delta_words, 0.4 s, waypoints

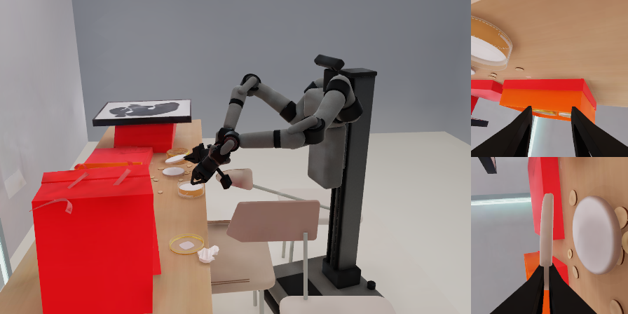R -228 719 1962, -92 24 32, 23 97 -8, 4. L -152 672 1591, -58 74 33, -33 16 -93, 35. Camera 804, 0 34 94, 100 0 0

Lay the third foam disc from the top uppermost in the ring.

R right 46 up 6 near 107 ccw 24 tipright 1 close 1 L open 1
